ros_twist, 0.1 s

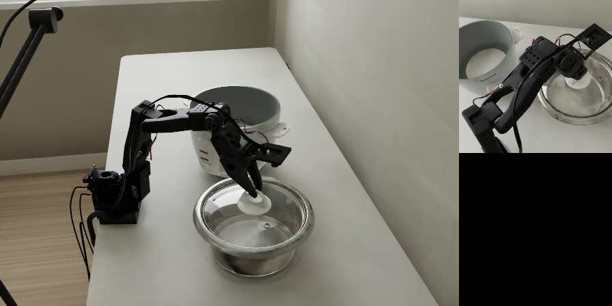R 269 -112 144, 42 -22 -88, -47 -88 0, 12. Camera 206 -766 661, 2 83 -56, 100 -2 0

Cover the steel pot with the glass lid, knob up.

twist: {linear: {x: 0.006, y: 0.001, z: 0.001}, angular: {x: -0.01, y: -0.03, z: 0.00}}
gripper: {position: 0.037}
